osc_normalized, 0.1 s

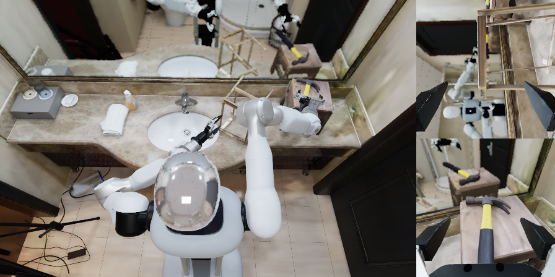R 686 -558 354, 90 -31 -29, -32 -95 0, 102. L 534 -92 286, 74 -68 -2, 0 3 -100, 102. Camera -160 -36 1294, 50 1 -86, 2 -100 1

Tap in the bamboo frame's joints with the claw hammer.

[-0.005, 0.001, 0.000, 0.000, 0.000, 0.000, -1.00, 0.000, 0.000, 0.000, 0.000, 0.000, 0.000, -0.99]
